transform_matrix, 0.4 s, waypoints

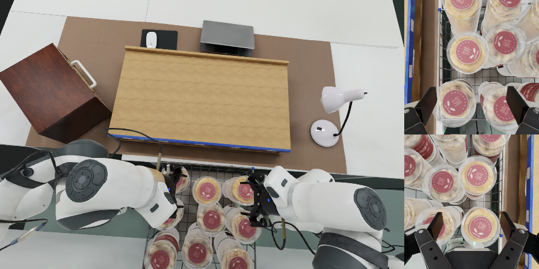R -14 -157 320, -3 44 -90, 100 4 -1, 87. L -8 33 330, -3 -41 -91, -100 2 2, 87. Camera 2 -1 970, 27 -2 -96, 8 -100 4
right matrix: -0.026 0.999 -0.028 -0.014 0.896 0.036 0.443 -0.157 0.444 -0.014 -0.896 0.320; gripper: 0.087
left matrix: -0.008 -1.000 -0.028 -0.008 -0.910 0.019 -0.415 0.033 0.415 0.022 -0.909 0.330; gripper: 0.087

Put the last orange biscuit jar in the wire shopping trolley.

right matrix: -0.004 1.000 -0.001 0.006 0.928 0.004 0.372 -0.165 0.372 0.001 -0.928 0.306; gripper: 0.088
left matrix: 0.012 -1.000 0.006 0.006 -0.927 -0.013 -0.376 0.051 0.376 -0.001 -0.927 0.306; gripper: 0.088
